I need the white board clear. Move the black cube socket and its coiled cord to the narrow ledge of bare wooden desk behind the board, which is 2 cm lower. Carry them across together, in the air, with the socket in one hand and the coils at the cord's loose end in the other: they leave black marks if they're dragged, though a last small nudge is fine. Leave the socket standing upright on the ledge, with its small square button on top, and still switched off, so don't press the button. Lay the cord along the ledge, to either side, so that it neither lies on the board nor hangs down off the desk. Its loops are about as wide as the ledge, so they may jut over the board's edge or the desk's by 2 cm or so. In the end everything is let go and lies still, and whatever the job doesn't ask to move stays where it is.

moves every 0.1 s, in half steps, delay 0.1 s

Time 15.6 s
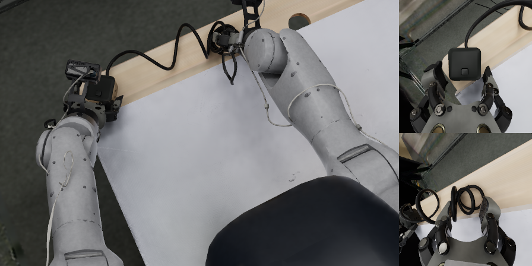C579 R512833369465583542593537505062e568751276 L443834336510576564599500483085e456740231

R512468487 L497464481
R515462481 L493456471
R518460478 L494454467
R519458474 L495454464
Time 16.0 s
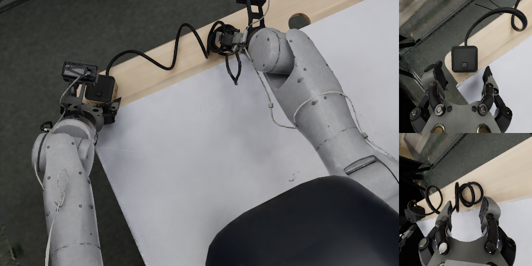C579 R514826367464584542593537505062e571754271 L443826332510576564599500484085e455747221

R522460473504498499500 L492456461
R528460466505496497500 L493458450500494500500
R536460460505496495500 L493456442502490501500
R542454451510494492500 L495456428502488501500
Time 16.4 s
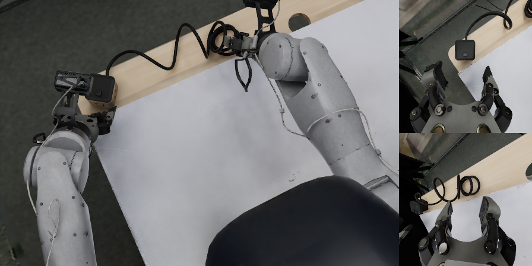C579 R519816360465583544593536508062e579759262 L442815323508576565599501487085e455753205

R549452441511492491500 L493456417502486501500
R541462447508492494500 L497466429502488501500
R530476465505494495500 L498478448500492500500
R523484475505496495500 L498484462500494500500
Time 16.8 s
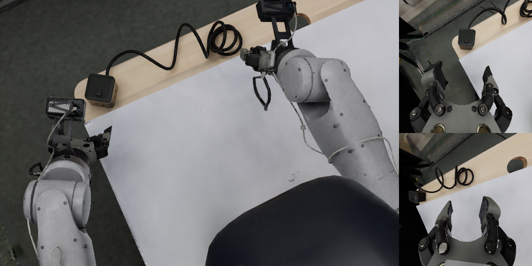C579 R527808351466582547594531514062e588762253 L441808309502575566600501495085e457756191

R518486480 L495486472500494500500
R514490481502498499500 L498492477
R509494488 L498496485
R509496490501498498500 L497496487500496500500
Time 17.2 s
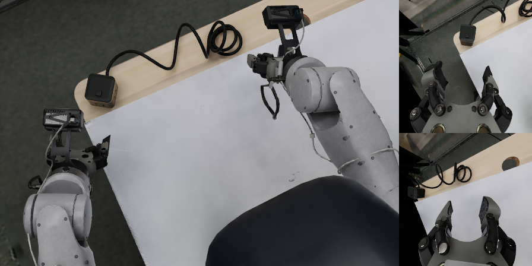C579 R529805348466581548594530516062e591762250 L441805306501575566600501498085e459756186

R509496490 L498496485
R511494491503498497500 L498496483
R511494491 L496496484500498500500
R509494490 L496494484
